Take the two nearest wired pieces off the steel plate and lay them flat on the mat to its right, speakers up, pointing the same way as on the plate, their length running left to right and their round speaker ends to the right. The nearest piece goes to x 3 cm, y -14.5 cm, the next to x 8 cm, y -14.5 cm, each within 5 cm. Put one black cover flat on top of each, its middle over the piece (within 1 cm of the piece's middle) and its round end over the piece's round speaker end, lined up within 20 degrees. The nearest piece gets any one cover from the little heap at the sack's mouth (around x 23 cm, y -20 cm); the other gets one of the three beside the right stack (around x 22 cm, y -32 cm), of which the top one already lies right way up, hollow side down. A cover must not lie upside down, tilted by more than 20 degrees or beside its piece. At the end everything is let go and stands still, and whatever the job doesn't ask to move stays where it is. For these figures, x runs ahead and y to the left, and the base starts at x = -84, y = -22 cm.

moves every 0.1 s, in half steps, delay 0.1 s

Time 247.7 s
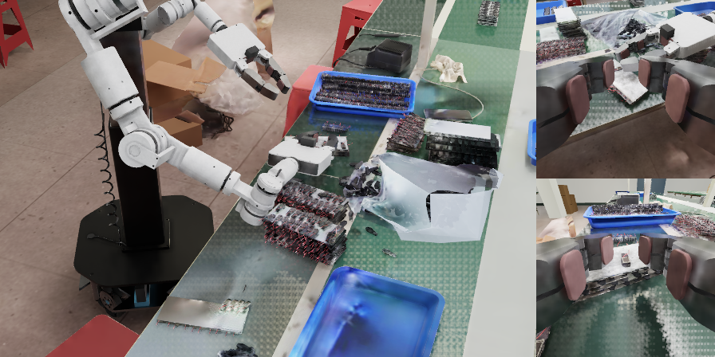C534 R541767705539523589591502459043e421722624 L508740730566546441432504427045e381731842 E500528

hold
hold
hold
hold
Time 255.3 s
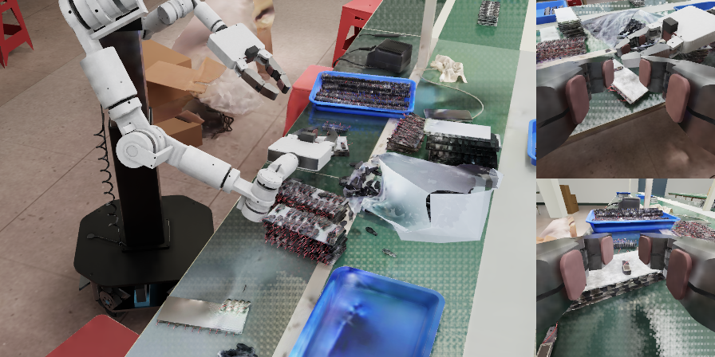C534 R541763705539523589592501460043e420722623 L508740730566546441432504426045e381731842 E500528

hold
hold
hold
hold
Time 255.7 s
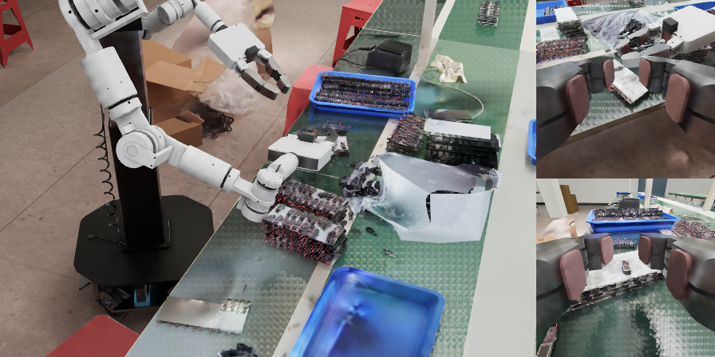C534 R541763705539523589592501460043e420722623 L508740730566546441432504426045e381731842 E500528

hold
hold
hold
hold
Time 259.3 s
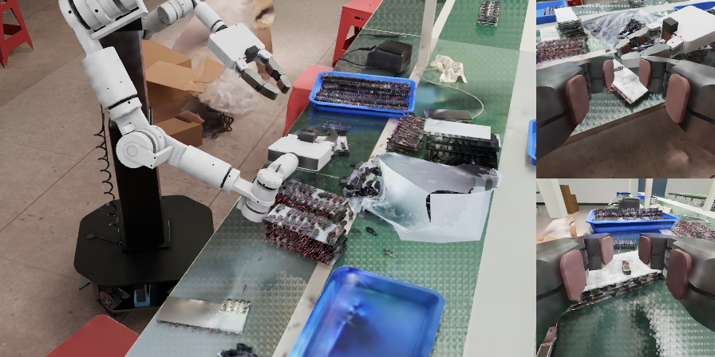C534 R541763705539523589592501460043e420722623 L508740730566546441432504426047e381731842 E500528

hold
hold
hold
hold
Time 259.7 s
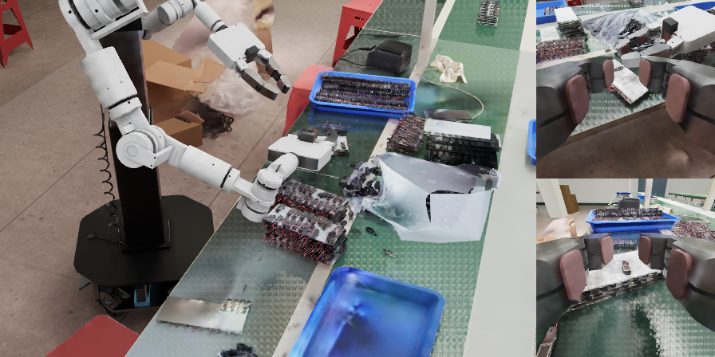C534 R541763705539523589592501460043e420722623 L508740730566546441432504426046e381731842 E500528

hold
hold
hold
hold
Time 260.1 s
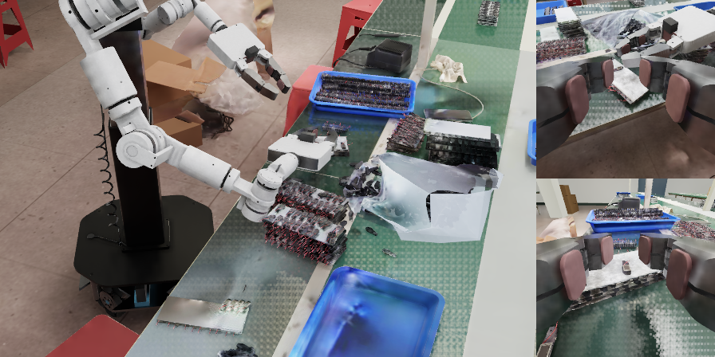C534 R541763705539523589592501460043e420722623 L508740730566546441432504426047e381731842 E500528

hold
hold
hold
hold
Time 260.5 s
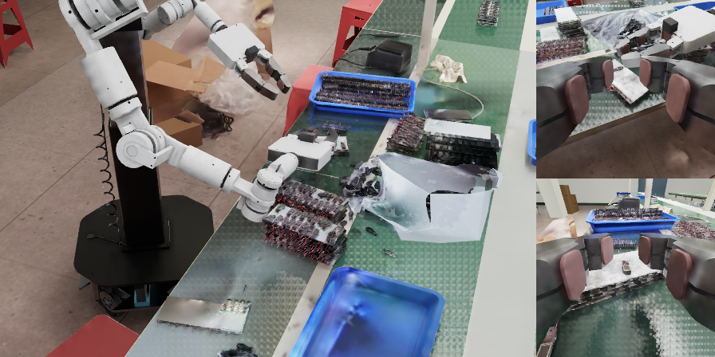C534 R541763705539523589592501460043e420722623 L508740730566546441432504426048e381731842 E500528

hold
hold
hold
hold
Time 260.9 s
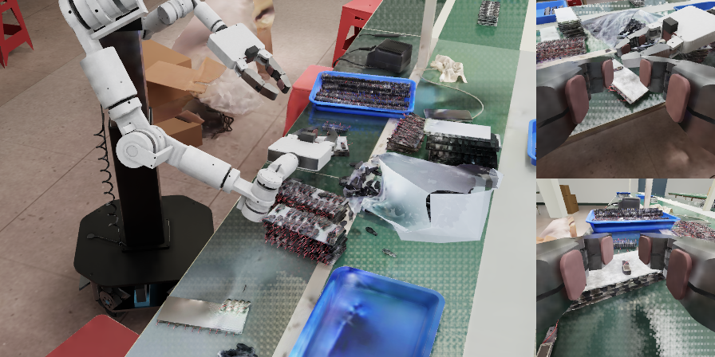C534 R541763705539523589592501460043e420722623 L508740730566546441432504426048e381731842 E500528

hold
hold
hold
hold
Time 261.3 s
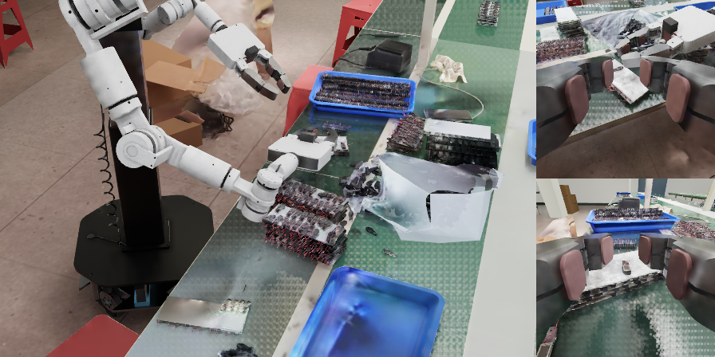C534 R541763705539523589592501460043e420722623 L508740730566546441432504426048e381731842 E500528

hold
hold
hold
hold
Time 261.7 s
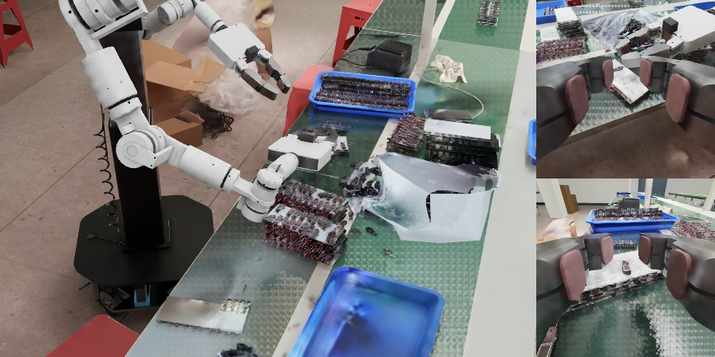C534 R541763705539523589592501460043e420722623 L508740730566546441432504426048e381731842 E500528

hold
hold
hold
hold
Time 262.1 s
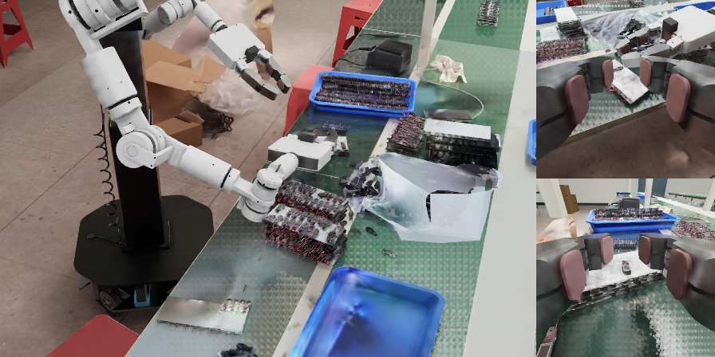C534 R541763705539523589592501460043e420722623 L508740730566546441432504426047e381731842 E500528

hold
hold
hold
hold
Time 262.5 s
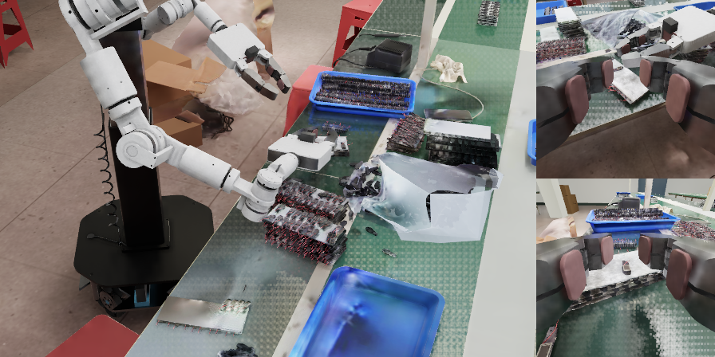C534 R541763705539523589592501460043e420722623 L508740730566546441432504426047e381731842 E500528

hold
hold
hold
hold
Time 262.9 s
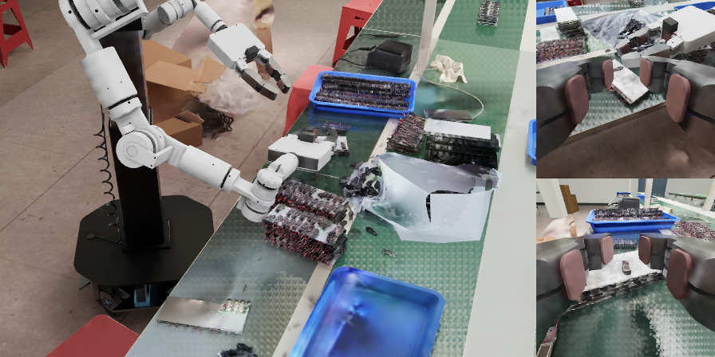C534 R541763705539523589592501460043e420722623 L508740730566546441432504426047e381731842 E500528

hold
hold
hold
hold
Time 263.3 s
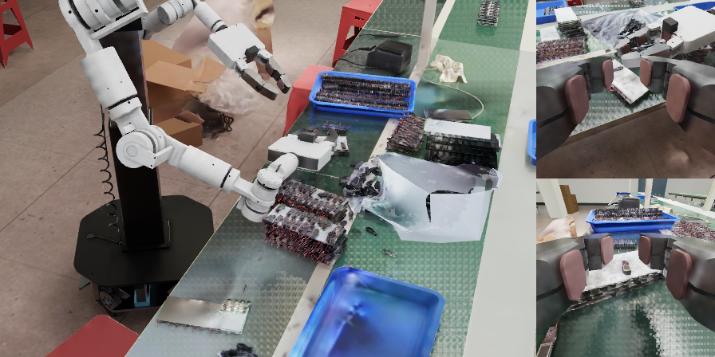C534 R541763705539523589592501460043e420722623 L508740730566546441432504426047e381731842 E500528

hold
hold
hold
hold
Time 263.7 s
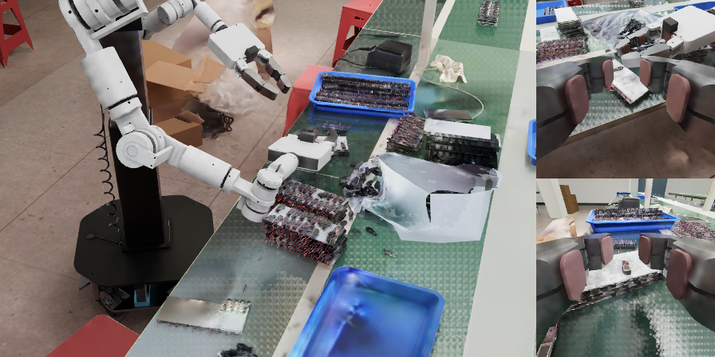C534 R541763705539523589592501460043e420722623 L508740730566546441432504426048e381731842 E500528

hold
hold
hold
hold
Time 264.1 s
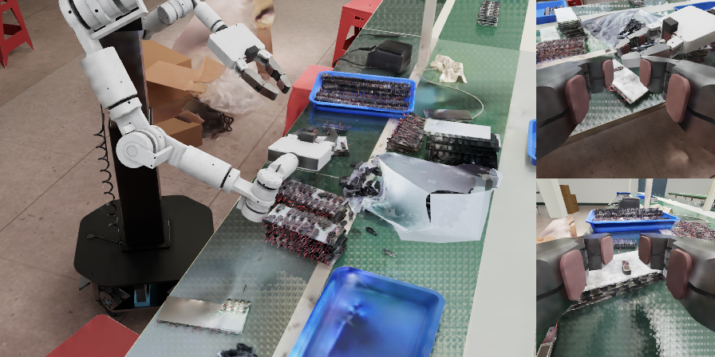C534 R541763705539523589592501460043e420722623 L508740730566546441432504426046e381731842 E500528

hold
hold
hold
hold
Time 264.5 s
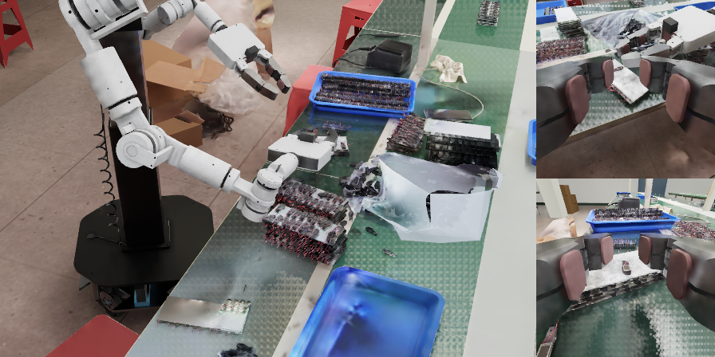C534 R541763705539523589592501460043e420722623 L508740730566546441432504426046e381731842 E500528

hold
hold
hold
hold
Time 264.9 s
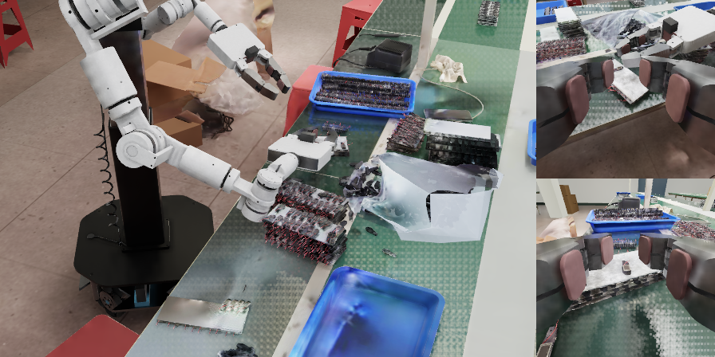C534 R541763705539523589592501460043e420722623 L508740730566546441432504426045e381731842 E500528

hold
hold
R499502504500508500500
R501502508500516502500
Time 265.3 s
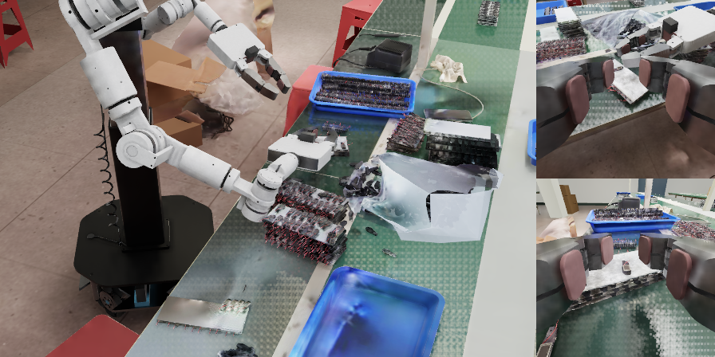C534 R541763704540523589591501459043e419722624 L508740730567546441432504426045e381731842 E500528

R493506509500510502500
R493506505
R500508500
R500508500
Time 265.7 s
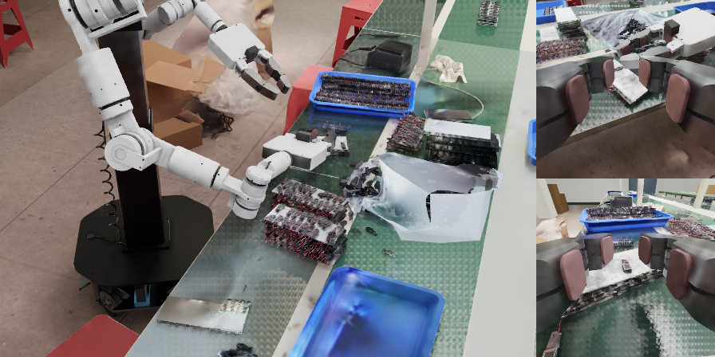C534 R541764705545524586588502453043e412725625 L508740730566546441432504427045e381731842 E500528

R500506500502502500500
R500506500
R500504502
R500506500
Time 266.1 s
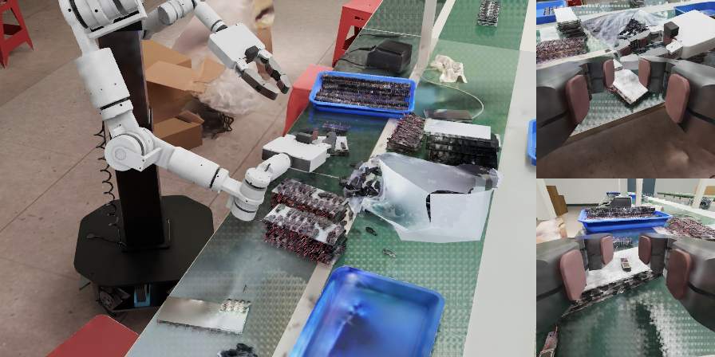C534 R541765705546523586588502453043e412725625 L508740730566546441432504427045e381731842 E500528

R500506500
R500504500
R500504502
R500504500
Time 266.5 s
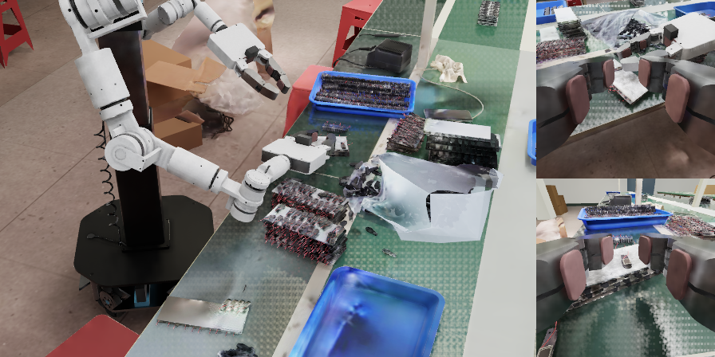C534 R541766705546523586588502452043e412725626 L508740730566546441432504427045e381731842 E500528

R500504500500502500500
R500506502
R500506502
R500504500
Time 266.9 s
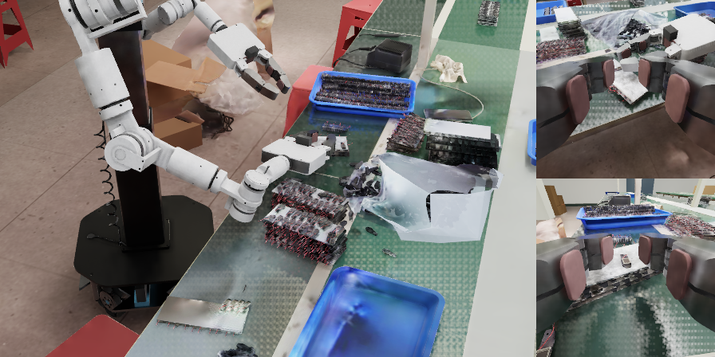C534 R541767705547523586588502452043e412725626 L508740730566546441432504427046e381731842 E500528

hold
hold
hold
hold
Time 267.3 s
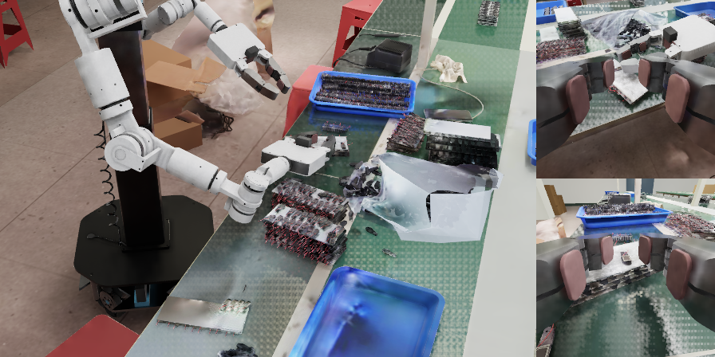C534 R541768705547523585588502452043e412725626 L508740730566546441432504427046e381731842 E500528

hold
hold
hold
hold
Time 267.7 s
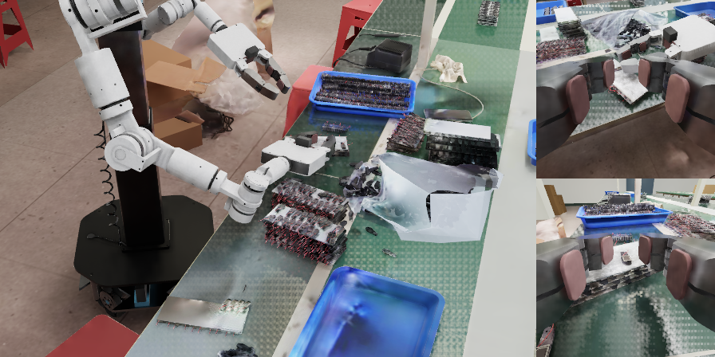C534 R541768705547523585588502452043e412725626 L508740730566546441432504427046e381731842 E500528

hold
hold
hold
hold
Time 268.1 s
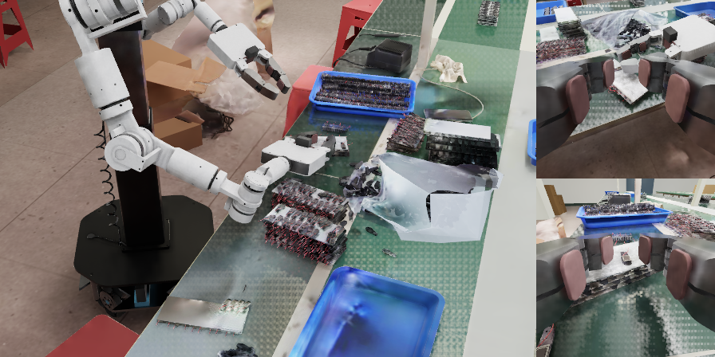C534 R541768705547523585588502452043e412725626 L508740730566546441432504427046e381731842 E500528

hold
hold
hold
hold
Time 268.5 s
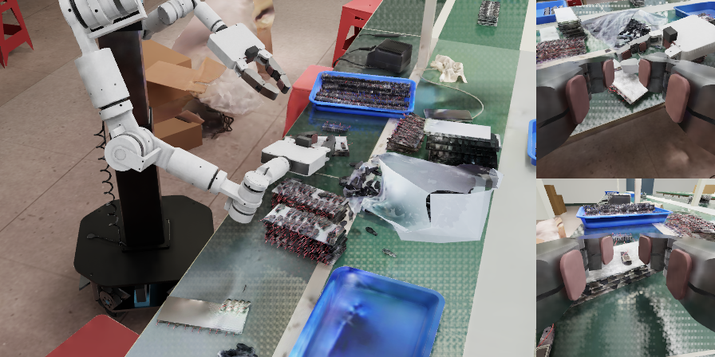C534 R541768705547523585588502452043e412725626 L508740730566546441432504427047e381731842 E500528

hold
hold
hold
hold
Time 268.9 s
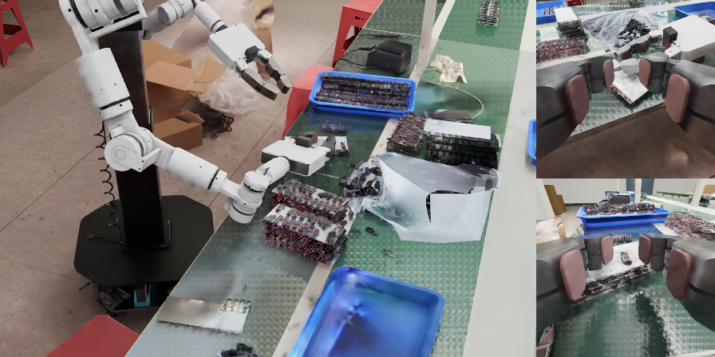C534 R541768705547523585588502452043e412725626 L508740730566546441432504427047e381731842 E500528

hold
hold
hold
hold
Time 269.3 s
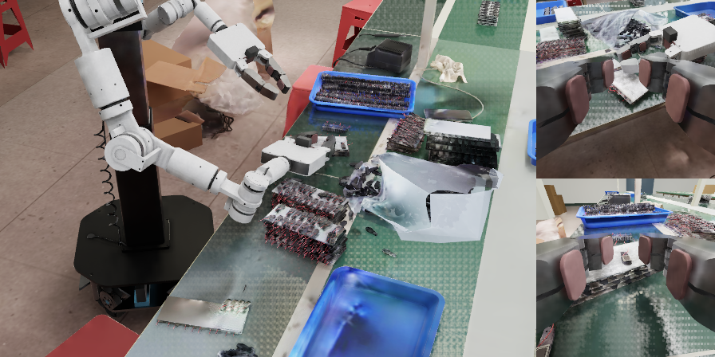C534 R541768705547523585588502452043e412725626 L508740730566546441432504427046e381731842 E500528

hold
hold
hold
hold
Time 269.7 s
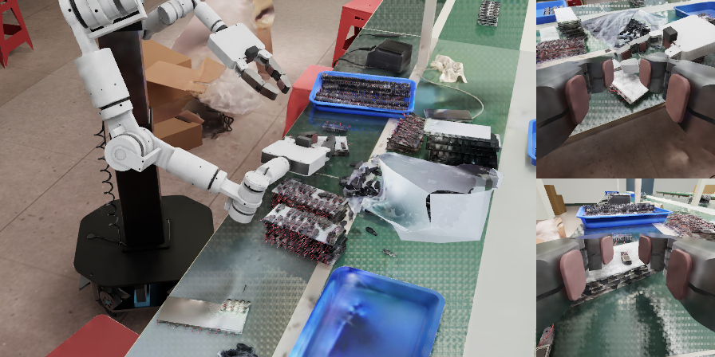C534 R541768705547523585588502452043e412725626 L508740730566546441432504427047e381731842 E500528

hold
hold
hold
hold
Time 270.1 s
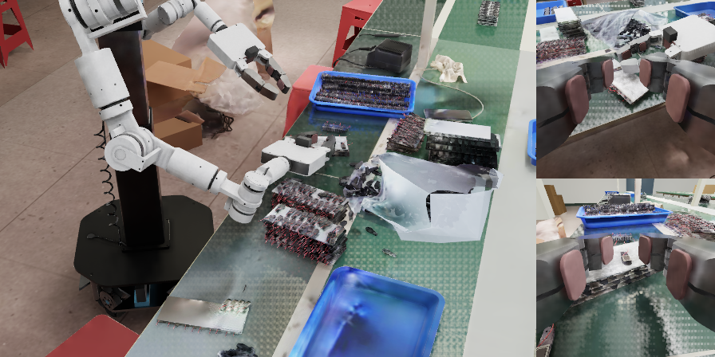C534 R541768705547523585588502452043e412725626 L508740730566546441432504427048e381731842 E500528

hold
hold
hold
hold
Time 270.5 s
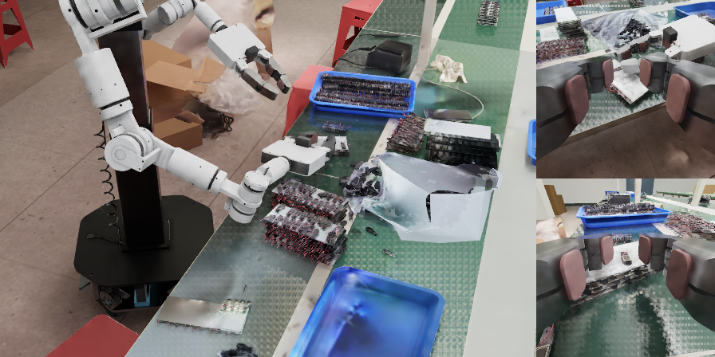C534 R541768705547523585588502452043e412725626 L508740730566546441432504427048e381731842 E500528

hold
hold
hold
hold
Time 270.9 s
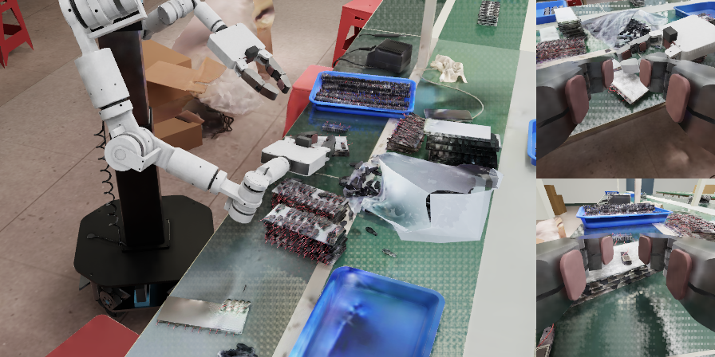C534 R541768705547523585588502452043e412725626 L508740730566546441432504427048e381731842 E500528

hold
hold
hold
hold
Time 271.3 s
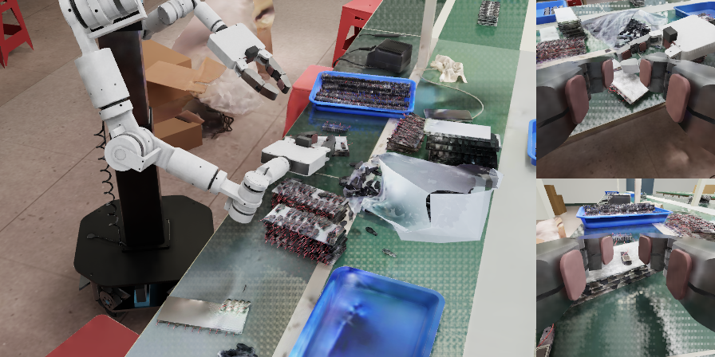C534 R541768705547523585588502452043e412725626 L508740730566546441432504427048e381731842 E500528

hold
hold
hold
hold
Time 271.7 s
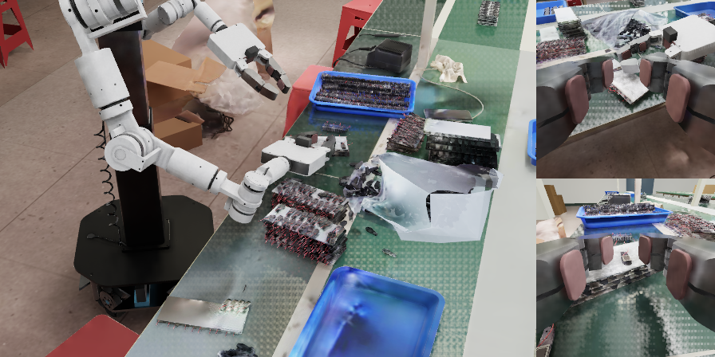C534 R541768705547523585588502452043e412725626 L508740730566546441432504427048e381731842 E500528

hold
hold
hold
hold
